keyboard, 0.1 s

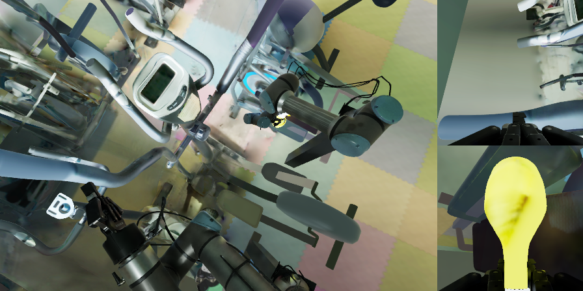R 470 1672 605, 89 41 19, -20 -3 98, 30. L -284 530 25, -60 -9 80, -6 100 7, 1. Camera 2052, 0 97 23, 100 0 0

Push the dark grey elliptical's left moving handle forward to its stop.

R> f1 x29 L> x1
